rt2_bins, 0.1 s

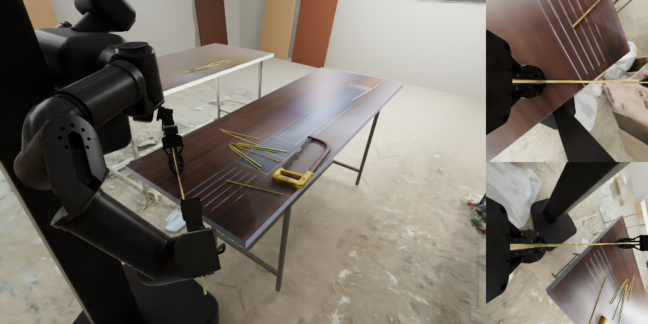R -35 -390 36, 33 52 -79, 84 -54 0, 6. L 211 -13 17, -24 -37 -90, -84 54 0, 6. Camera -363 -824 714, 65 52 -56, 63 -78 0

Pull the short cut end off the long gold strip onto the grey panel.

0 137 133 134 125 122 132 255 133 128 129 128 128 128 255
